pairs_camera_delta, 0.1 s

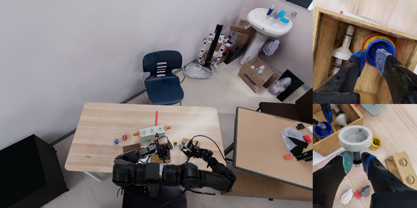R 183 317 1208, -67 -1 74, 52 -72 46, 12. L 63 360 1256, 39 39 83, 30 80 -51, 13. Camera 1321, 1 -54 -84

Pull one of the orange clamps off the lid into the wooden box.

R: position x=-35 y=+4 z=-3 rotation rx=-5.3 ry=+3.5 rz=-9.4 grip=-12 | L: position x=-17 y=-18 z=-21 rotation rx=+1.6 ry=+1.2 rz=-2.1 grip=-1
